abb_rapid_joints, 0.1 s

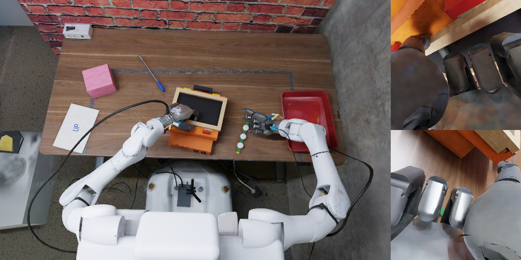R joints -46 -65 -16 -92 100 -59 -15, 520 -252 93, 40 90 -17, 7 15 99, 61, tips -26 -121 250, -25 -196 252, -3 -137 150, 18 -140 143, 34 -152 127. L joints 45 42 38 -127 40 22 -25, 460 -26 122, -7 -40 -91, 98 -17 0, 16, tips -42 153 235, -42 177 235, -19 146 142, 0 150 132, 19 159 122. Camera 29 -29 1306, 32 0 -95, 3 -100 1
T_ROB_R: MoveAbsJ [-45.9,-65.0,-16.1,-92.1,99.6,-58.6,-15.3], vmax, fine, tool0;
T_ROB_R: g_MoveTo 61.2;
T_ROB_R: Set_thumb [-26.1,-121.4,250.4];
T_ROB_R: Set_index [-25.1,-195.5,251.5];
T_ROB_R: Set_middle [-3.4,-137.1,149.9];
T_ROB_R: Set_ring [18.2,-140.1,142.8];
T_ROB_R: Set_little [34.1,-151.8,126.8];
T_ROB_L: MoveAbsJ [44.9,41.8,38.2,-127.3,40.2,22.4,-25.3], vmax, fine, tool0;
T_ROB_L: g_MoveTo 15.8;
T_ROB_L: Set_thumb [-42.2,153.3,234.7];
T_ROB_L: Set_index [-42.2,176.7,234.8];
T_ROB_L: Set_middle [-19.0,145.6,141.8];
T_ROB_L: Set_ring [-0.2,150.5,131.6];
T_ROB_L: Set_little [19.0,158.8,122.1];

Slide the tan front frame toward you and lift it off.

T_ROB_R: g_MoveTo 62.3;
T_ROB_R: Set_thumb [-26.1,-121.5,250.4];
T_ROB_L: MoveAbsJ [45.1,41.8,38.0,-127.2,40.1,22.2,-25.1], vmax, fine, tool0;
T_ROB_L: g_MoveTo 0.0;
